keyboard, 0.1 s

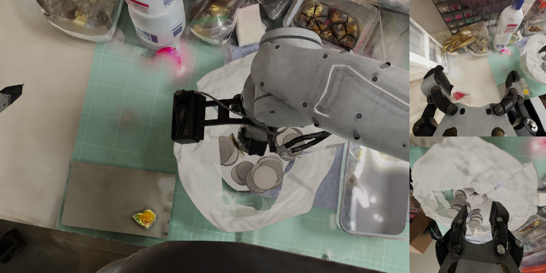R 64 962 182, -15 99 -6, 4 7 100, 51. L -290 797 234, 35 56 75, 90 0 -43, 120. Camera 1030, 0 98 18, 100 0 0

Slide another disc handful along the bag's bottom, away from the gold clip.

R> f6 x1
